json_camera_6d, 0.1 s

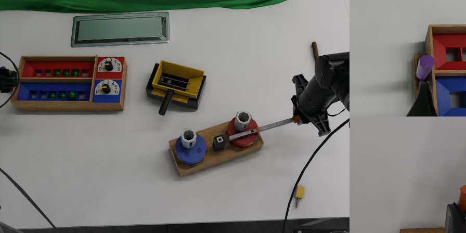R 300 1 810, 3 39 92, 28 88 -39, 17. L -429 -101 841, 4 -29 96, 100 3 -3, 55. Camera 858, -4 -39 -92
{"right": {"position": [0.300, 0.001, 0.810], "rotation": [0.960, -0.268, 0.080, 0.277, 0.880, -0.387], "gripper": 0.017}, "left": {"position": [-0.429, -0.101, 0.841], "rotation": [0.020, -0.958, -0.288, 0.999, 0.032, -0.035], "gripper": 0.055}}

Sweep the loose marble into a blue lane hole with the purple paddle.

{"right": {"position": [0.300, 0.001, 0.810], "rotation": [0.960, -0.269, 0.080, 0.278, 0.879, -0.386], "gripper": 0.003}, "left": {"position": [-0.451, -0.110, 0.864], "rotation": [0.001, -0.955, -0.296, 0.999, 0.013, -0.037], "gripper": 0.055}}
